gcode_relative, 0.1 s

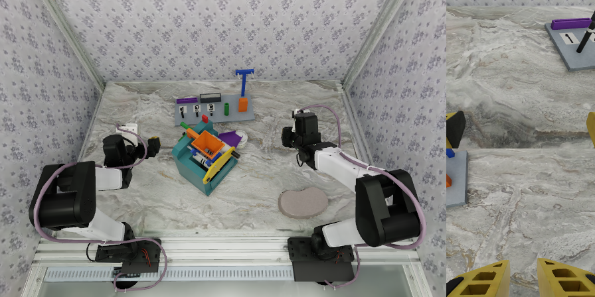R 387 -247 109, 74 1 -67, -5 -100 -8, 19. L 386 307 81, 89 -13 -44, -11 -99 7, 93. Camera -112 -3 855, 50 1 -86, 0 -100 -1

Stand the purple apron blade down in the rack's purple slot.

T1 G91 G1 X0.9 Y7.7 Z3.7 A0.7 B1.3 C-0.1 S17.8
